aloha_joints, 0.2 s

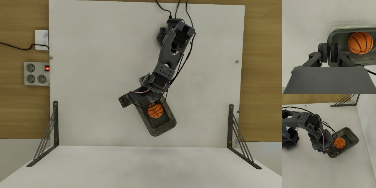R joints 27 -7 -3 86 147, 195 -101 84, 20 -14 -97, 87 48 11, 7. Camera 163 -131 726, 6 2 -100, -2 100 2
[0.464, -0.115, -0.057, 1.507, 2.570, 0.07]

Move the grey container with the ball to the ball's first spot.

[0.601, -0.065, -0.114, 1.504, 2.570, 0.00]
